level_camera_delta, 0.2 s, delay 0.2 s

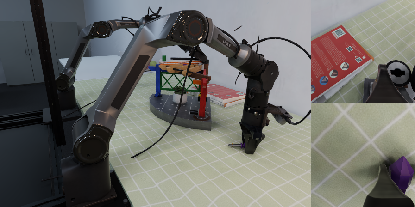R 273 323 526, 0 100 -1, -24 -1 -97, 37. L 204 119 892, 78 61 -14, -18 0 -98, 29. Camera 337, 0 34 94, 100 0 0

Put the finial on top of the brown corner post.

R503499503502500500501 L500500500500500500471
